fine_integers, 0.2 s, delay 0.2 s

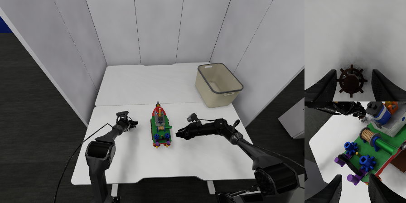R 310 -75 228, 18 81 -56, 68 -51 -52, 35. L 471 260 65, 48 10 -87, 20 -98 0, 45. Camera -45 70 929, 65 0 -76, -3 -100 -3
31032,-7500,22829,-21084,-7391,-6236,3453,47065,26011,6452,-29718,-2926,-7837,4475

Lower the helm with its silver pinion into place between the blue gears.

31056,-7486,22854,-21081,-7397,-6250,3508,46903,26254,5975,-29737,-3042,-7815,4464
